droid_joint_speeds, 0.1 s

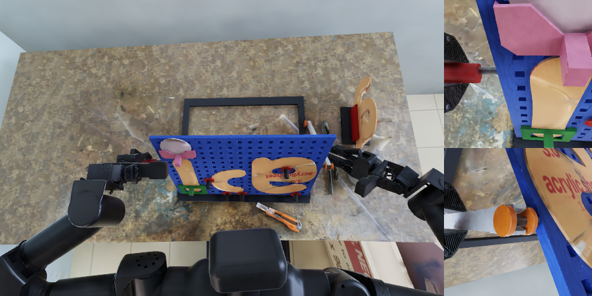R joints 81 -80 -62 -107 -12 -36 24, 406 -296 179, 52 71 -48, 68 -1 73, 20. L joints -36 102 -11 -151 22 55 -70, 352 323 275, 34 -1 -94, -94 2 -34, 22. Camera 145 -14 1127, 28 9 -95, 1 -100 -9

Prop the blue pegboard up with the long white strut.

[0.00, -0.01, 0.00, 0.01, -0.01, -0.01, 0.00, 1.00, 0.13, -0.02, 0.11, 0.03, -0.04, 0.00, -0.01, 1.00]
